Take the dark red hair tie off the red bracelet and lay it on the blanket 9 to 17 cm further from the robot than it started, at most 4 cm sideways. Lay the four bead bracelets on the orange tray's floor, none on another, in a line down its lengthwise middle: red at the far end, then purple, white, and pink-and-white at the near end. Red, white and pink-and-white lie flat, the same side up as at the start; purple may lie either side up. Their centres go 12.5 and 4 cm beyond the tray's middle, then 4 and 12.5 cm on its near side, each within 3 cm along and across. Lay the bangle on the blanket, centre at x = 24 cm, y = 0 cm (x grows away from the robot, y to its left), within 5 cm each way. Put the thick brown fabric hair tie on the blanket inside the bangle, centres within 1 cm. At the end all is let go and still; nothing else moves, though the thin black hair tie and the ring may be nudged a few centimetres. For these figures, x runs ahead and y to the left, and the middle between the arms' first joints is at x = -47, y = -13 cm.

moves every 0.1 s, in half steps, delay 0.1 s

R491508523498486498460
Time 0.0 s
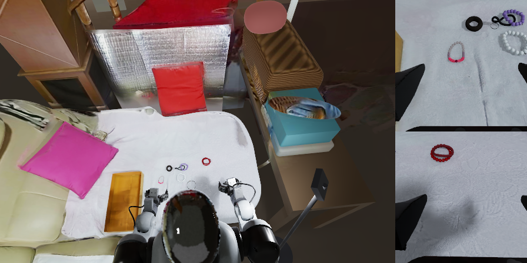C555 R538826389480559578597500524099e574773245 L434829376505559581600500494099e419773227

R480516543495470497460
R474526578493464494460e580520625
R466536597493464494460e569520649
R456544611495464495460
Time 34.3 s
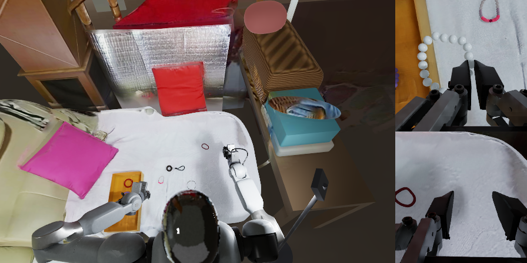C555 R544827451491550586599501510044e578779300 L410833367504587550599501490009e358718278

L388526433
L396554433502500500500
L399572438
L429578453500498502500
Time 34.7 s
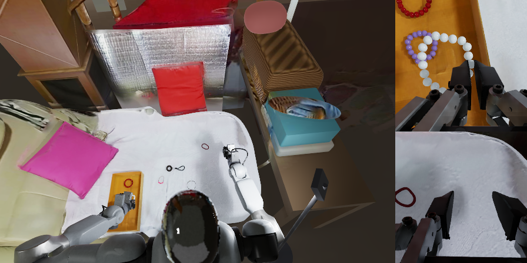C555 R544827451491550586599501510044e578779300 L391841356505585552599501489009e356711268

L447574470
L479560485502500500500
L484548488
L490536491
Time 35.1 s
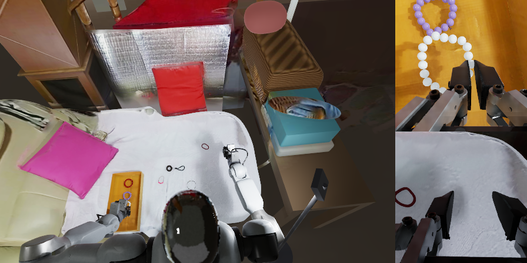C555 R544827451491550586599501510044e578779300 L384853352503584554600502490009e357715269

L495528495
L497520495
L499516496
L501510496502500500511
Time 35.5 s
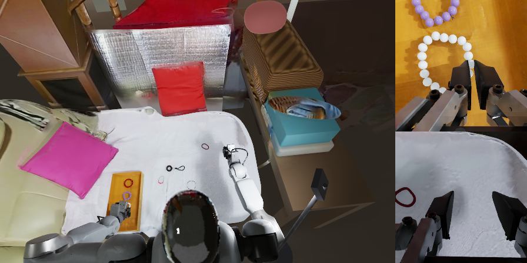C555 R544827451491550586599501510044e578779300 L383857352503584554600503490009e357717271

L501506496502500500511
L501504494500502500509
hold
hold
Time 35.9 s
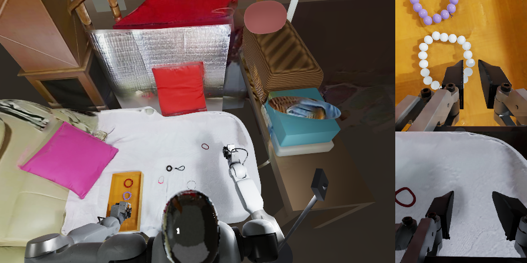C555 R544827451491550586599501510044e578779300 L383857352503584554599503490019e357718271

hold
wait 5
L500488500
L500474502
L506452508496498501500
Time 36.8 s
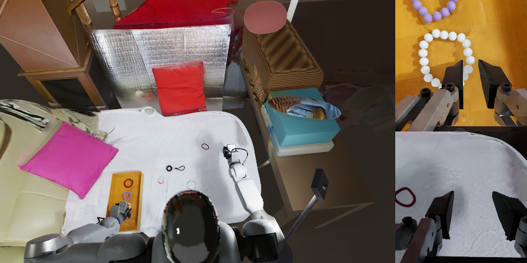C555 R544827451491550586599501510044e578779300 L383856350503584554599503490019e357716270

L512434517492498500500
L536412539492498498500
L551402555492498498500
L582418580495500497500
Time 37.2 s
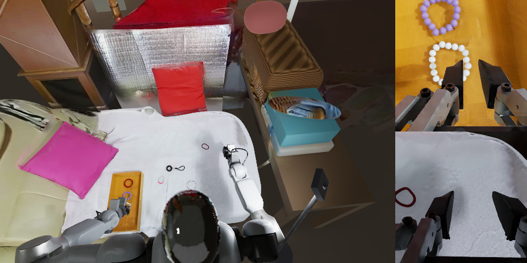C555 R544827451491550586599501510044e578779300 L387842355501589546600503492019e357713269

L594440593494500499500
L605472598492500498500
L600488601492500498500
L593510597490500500500
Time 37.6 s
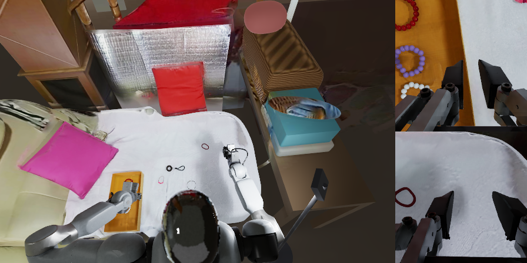C555 R544827451491550586599501510044e578779300 L407836372502592540600501492019e360721282

L584518599491498502500e547580607
L581530596492496500500e558572607
L574540589490496500500
L551540571489496502500
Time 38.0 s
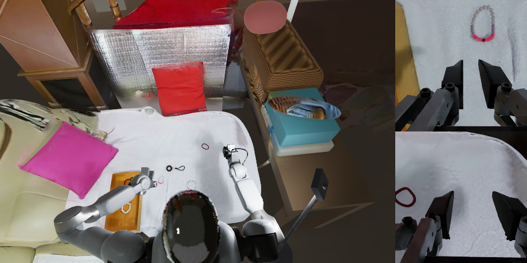C555 R544827451491550586599501510044e578779300 L426842390503594533600500493019e369735303

L538536558491496502500
L519530541489496502500e542498569
L517522533489498502500e536482568
L500514529495498503500
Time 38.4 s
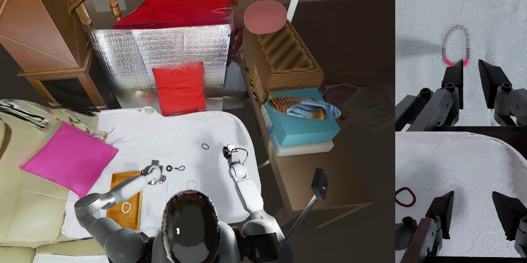C555 R544827451491550586599501510044e578779300 L433849398502597525600499495019e379739316

L500516516
L497510505
Le505486515
Le503486515
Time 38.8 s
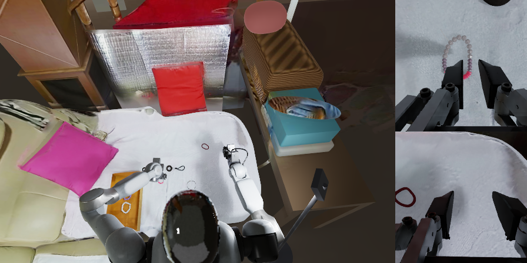C555 R544827451491550586599501510044e578779300 L433851399501597524600499496019e381738321

L501496504
L503496505
L501496504
hold
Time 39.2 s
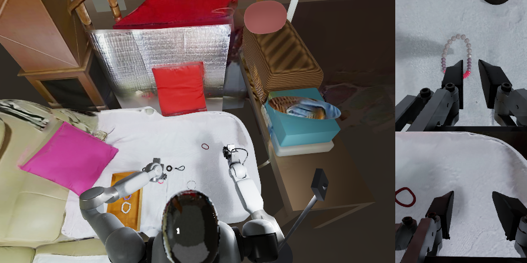C555 R544827451491550586599501510044e578779300 L433851400501597524600500496019e381737322

hold
hold
hold
hold
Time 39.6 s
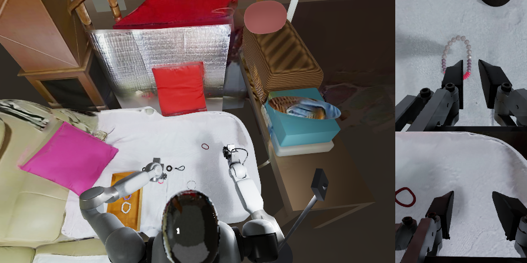C555 R544827451491550586599501510044e578779300 L433851400501597525600500496019e382737322

hold
L500514500498500502500
L500526502
L502532500498498500500
L497532497e510490519
L498524498e509482523
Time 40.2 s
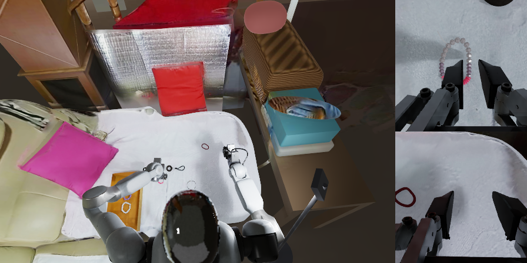C555 R544827451491550586599501510044e578779300 L434856400501597523600499497019e383738324

L495512503
L497508505
L500508502
L500506500500500500486e506488512
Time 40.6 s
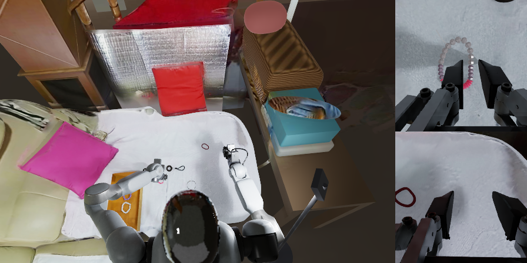C555 R544827451491550586599501510044e578779300 L433857401501597524600500496019e385736326

L500506498500500500486e504488511
L497506497500500502490
L497504497
L497504497
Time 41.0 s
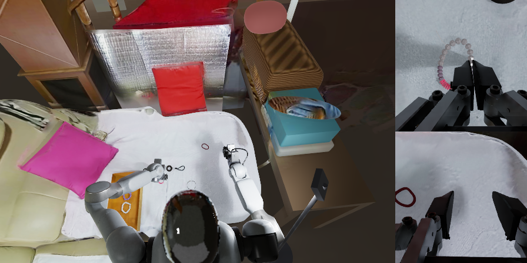C555 R544827451491550586599501510044e578779300 L433857401501597524600500496006e385734327

L497504497
L498498498500500500505
L498492498
L497476495
L500462498e488464506
L500448498e483454504
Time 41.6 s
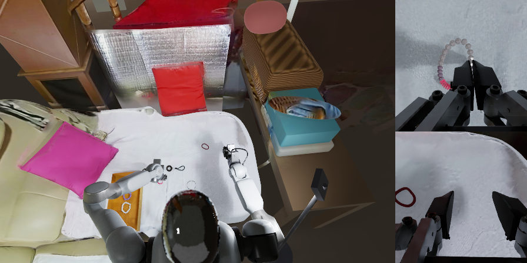C555 R544827451491550586599501510044e578779300 L432855400501597523600500497006e383732327

L497444493
L499464494
L507486497
L508494500
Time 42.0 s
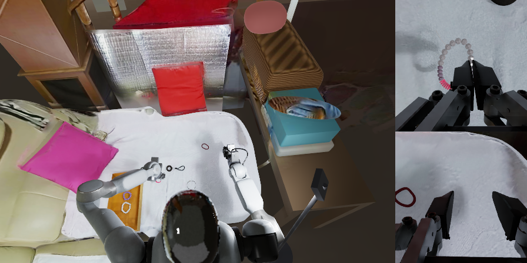C555 R544827451491550586599501510044e578779300 L431848399500597524600500497006e380727326

L506496501
L506496501
L506496501
L506496501
L504498501
hold
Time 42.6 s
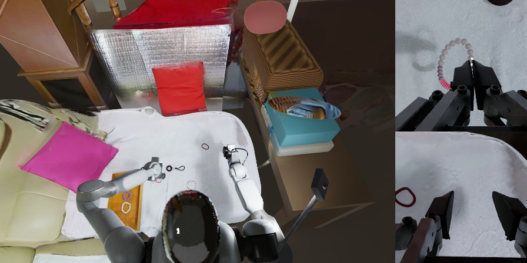C555 R544827451491550586599501510044e578779300 L431848399501597524600500497006e380726326

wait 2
L494478490
L486456480502500502500
L460446452
L449448425503500503500
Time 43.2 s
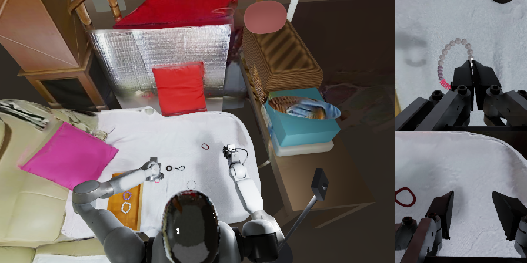C555 R544827451491550586599501510044e578779300 L425840393499597525600502497006e373721318

L432462402e434450413
L436472393502502502500e439454406
L429482389
L431492390
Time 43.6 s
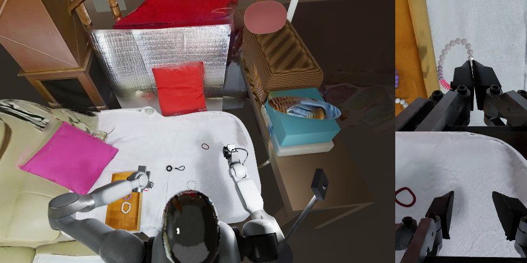C555 R544827451491550586599501510044e578779300 L410835372497597526600504497006e362713299

L431504390502500502500
L429510389
L432526384
L427536389500498502500
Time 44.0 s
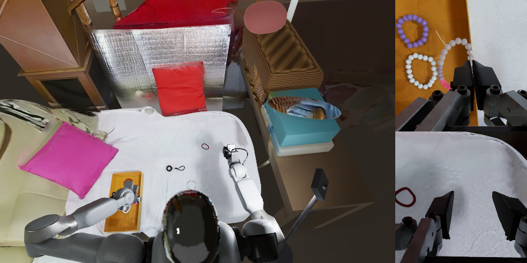C555 R544827451491550586599501510044e578779300 L396836354496596528600506497006e357709281

L431556398
L437568406500500502500
L448570431501500504500
L461568448
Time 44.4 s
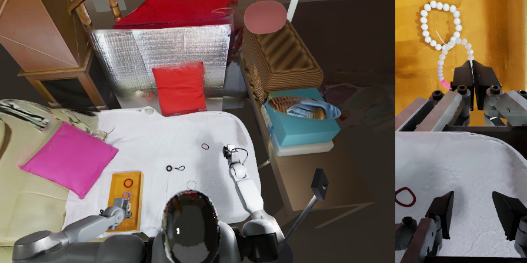C555 R544827451491550586599501510044e578779300 L384848337494596529600508497006e356707272

L481556473501498504500
L483546484
L492534490
L490526491
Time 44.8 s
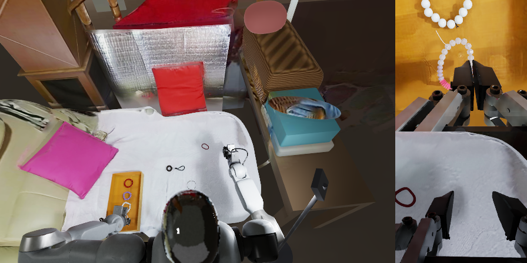C555 R544827451491550586599501510044e578779300 L382857334492595529600509498006e356710275

L495518495
L495516495
L497510497500500500514e501508494
L497504495500500500513e500506490
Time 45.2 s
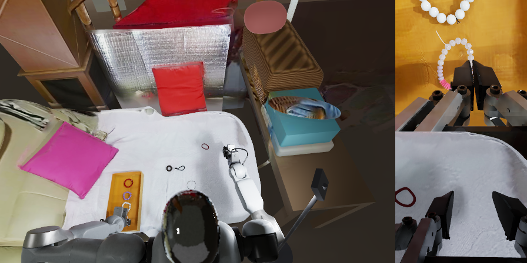C555 R544827451491550586599501510044e578779300 L382860333492595529600509497008e357712277

L495500497500500500510
L497500497
hold
hold
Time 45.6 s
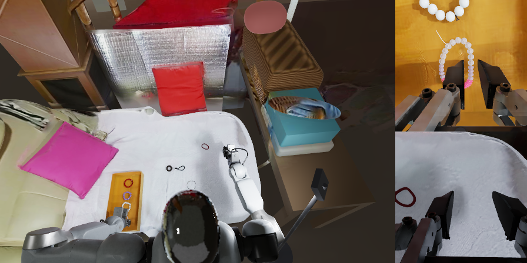C555 R544827451491550586599501510044e578779300 L382860333492595529600509497018e356712275

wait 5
L500488502
L502474502
L510454509502502498500
L519440515505506497500
L545424529507508495500
